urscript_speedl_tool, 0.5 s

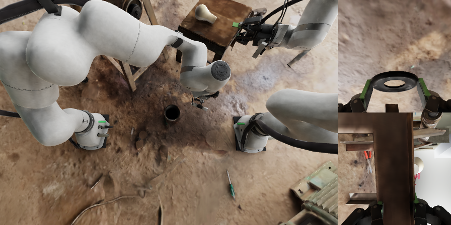R 306 542 521, -94 14 30, -12 -99 8, 44. L 189 734 262, 6 99 12, -93 2 37, 79. Camera 809, -1 98 20, 100 1 0

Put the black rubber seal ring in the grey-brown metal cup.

speedl(in_tool([0.003, -0.017, -0.011, -0.08, -0.01, -0.03]), a=5) # right
rq_move(246) # right
speedl(in_tool([0.192, 0.133, -0.119, 0.00, 0.83, 0.01]), a=5) # left
rq_move(64) # left
